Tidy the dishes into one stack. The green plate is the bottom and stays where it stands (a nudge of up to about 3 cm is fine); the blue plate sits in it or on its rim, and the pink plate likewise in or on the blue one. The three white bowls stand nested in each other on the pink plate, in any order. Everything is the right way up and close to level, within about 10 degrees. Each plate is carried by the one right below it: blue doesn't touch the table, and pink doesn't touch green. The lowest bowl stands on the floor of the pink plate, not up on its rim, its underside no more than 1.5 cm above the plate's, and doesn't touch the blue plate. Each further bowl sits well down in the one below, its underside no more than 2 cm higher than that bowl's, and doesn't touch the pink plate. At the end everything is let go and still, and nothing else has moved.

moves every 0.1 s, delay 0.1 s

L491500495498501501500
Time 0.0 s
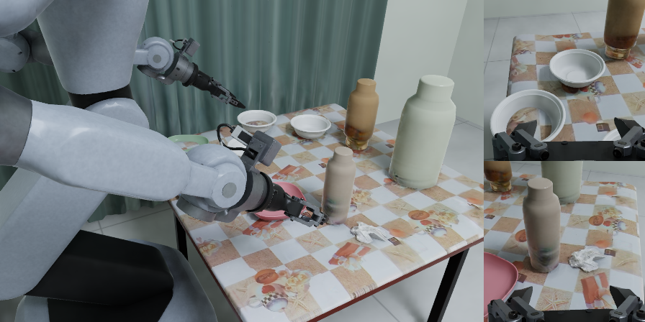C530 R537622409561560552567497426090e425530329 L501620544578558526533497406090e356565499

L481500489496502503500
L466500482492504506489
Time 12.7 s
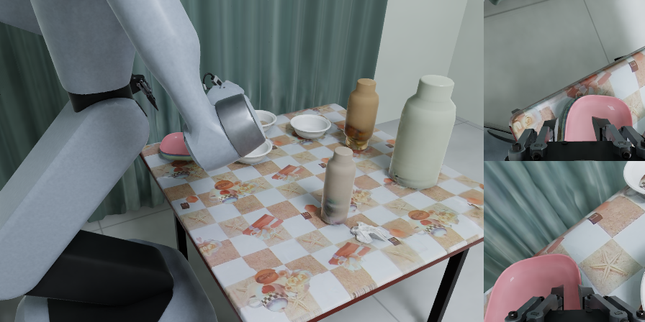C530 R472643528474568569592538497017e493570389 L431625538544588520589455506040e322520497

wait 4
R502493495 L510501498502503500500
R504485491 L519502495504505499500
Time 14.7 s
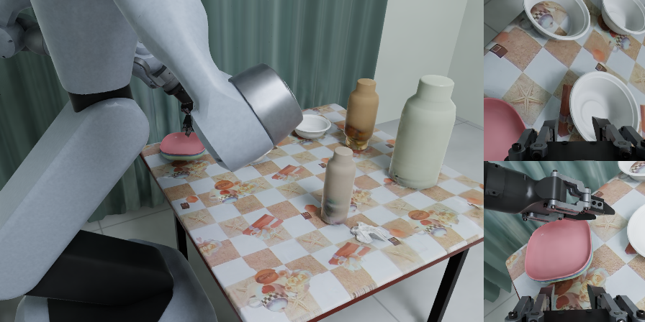C530 R470626493474568568592538497039e502548356 L483630523559578523576457452040e351560511

hold
hold
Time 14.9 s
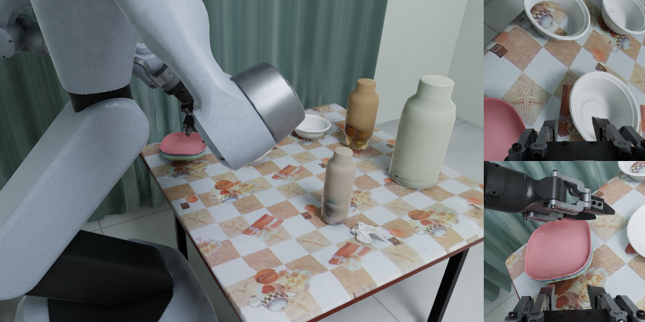C530 R470626493474568568592538497039e503548356 L483630523559578523576457452040e351560511

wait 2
L505508503
L510516505
L517525507
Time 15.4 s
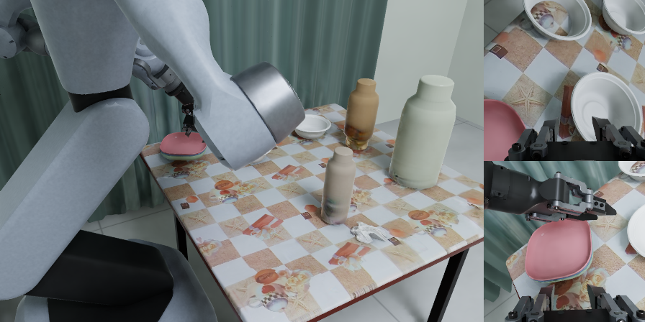C530 R470625493474568568592538497039e503548357 L484632525559578523576457451040e352561511

L520530507
L519528507500500501493
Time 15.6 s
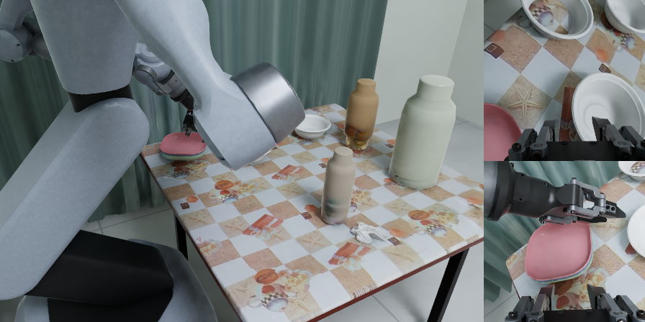C530 R470625493474568568592538497039e503548357 L488637526559578522576457451040e355563511

L516524506501500501493
L513516504500500500492
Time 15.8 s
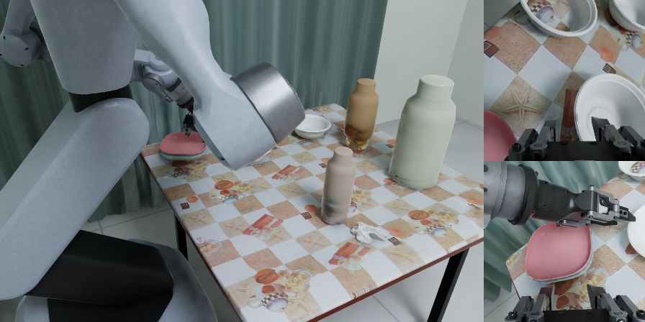C530 R470625493474568568592538497039e503548357 L491643528558578523576457451037e360566512

L508512502
L505506501500500500467
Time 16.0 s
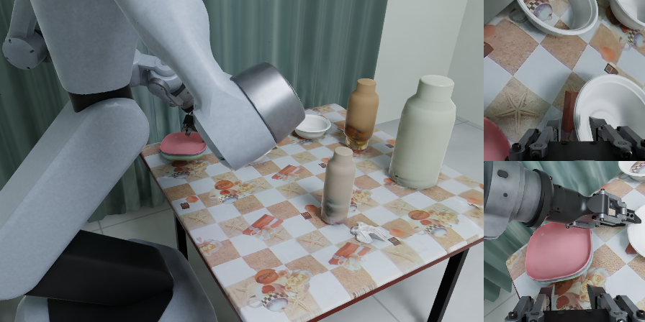C530 R470625493474568568592538497039e503548357 L493646529558578523576457451033e362567512

L503503500500500500469
L502501499500500500481
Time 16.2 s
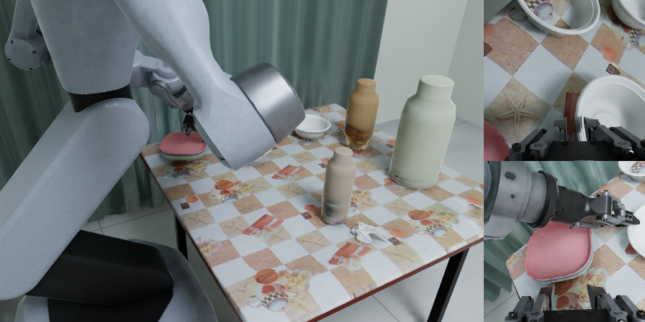C530 R470625493474568568592538497039e503548357 L494647529558578523576458451020e363568512

L502500499500500500494
L501489498500500500494
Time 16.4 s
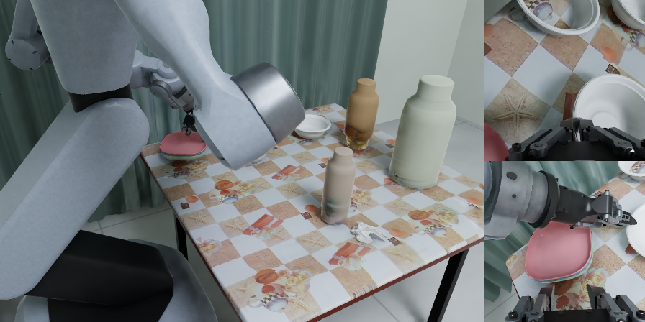C530 R470625493474568568592538497039e503548357 L494647529558578523576457451008e363568512

L500478498500500500494
L502462498
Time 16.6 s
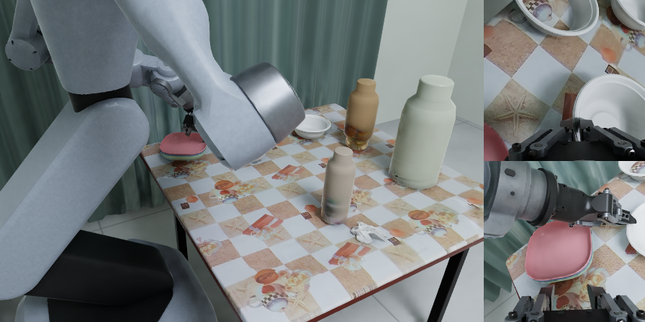C530 R470625493474568568592538497039e503548357 L494645529558578523577458451008e363568512

L501453500
L503466500e497499494
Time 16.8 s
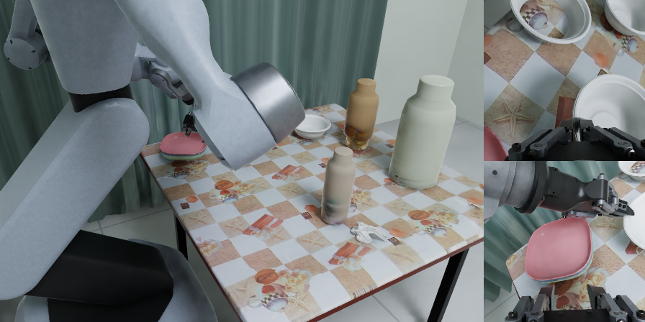C530 R470625493474568568592538497039e503548357 L494637529557579523577458452008e362567512

L502486500e498501493
hold
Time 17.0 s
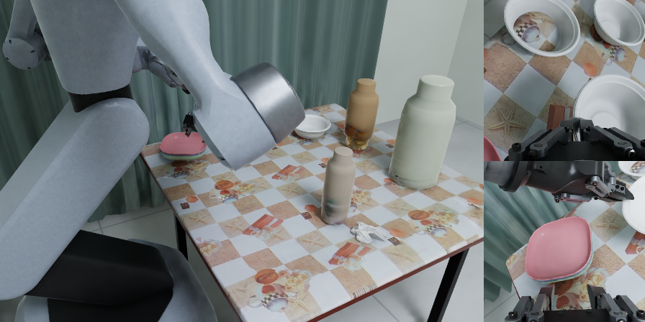C530 R470625493474568568592538497039e503548357 L495631529558578523576457451008e362567512

hold
hold
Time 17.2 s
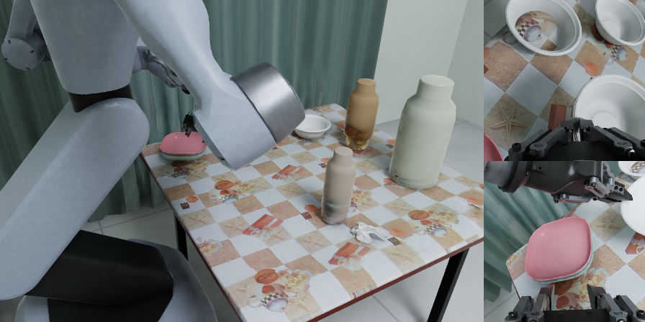C530 R470625493474568568592538497039e503548357 L494632529558578523576458451008e361567511

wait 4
L489501502
L477501504
L458503508499500500494
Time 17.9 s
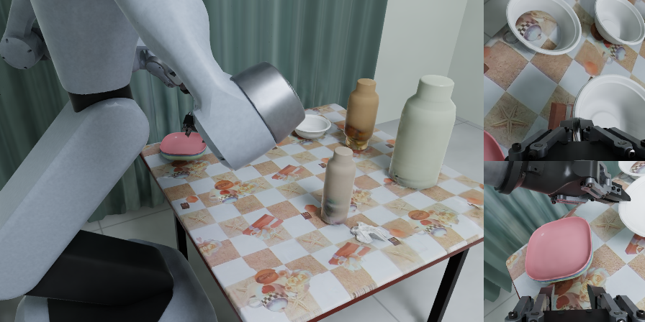C530 R470625493474568568592538497039e503548357 L492631529558578523576457451008e359565511

L446503510498500499494
L437504512
